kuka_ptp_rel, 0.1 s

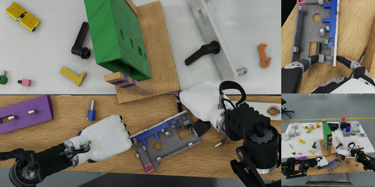R joints 23 -15 45 73 -122 29 8, 320 -88 23, -38 35 -85, 80 58 -12, 32, tips -3 109 205, -4 162 211, -13 120 143, -34 125 144, -52 130 146. L joints -37 26 -4 -102 126 -21 20, 228 58 28, -19 -1 -98, 53 -84 -10, 31, tips 11 110 206, 12 161 211, 20 119 144, 41 125 145, 59 131 146. Camera 317 -162 859, 6 22 -97, 12 -97 -21

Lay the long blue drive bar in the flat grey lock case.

R: GRIP(37.6)
L: PTP_REL {A1 0.01, A2 -0.04, A3 0.01, A4 -0.07, A5 0.04, A6 -0.13, A7 0.20}
L: GRIP(32.4)
